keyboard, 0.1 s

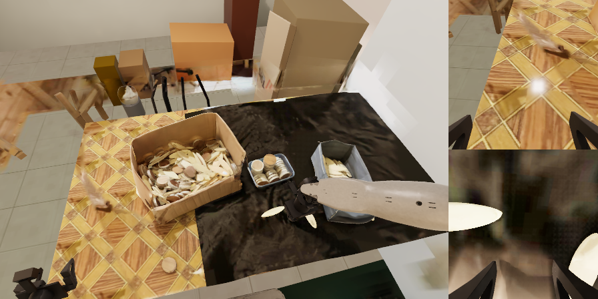R 287 865 291, 0 100 -5, 95 1 31, 52. L -515 774 95, -25 47 85, 96 1 27, 89. Base. Head -11 55. Camera 886, 1 82 57, 100 -1 0

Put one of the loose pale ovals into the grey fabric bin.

R> d12 r7 w2 k1 l1 z2
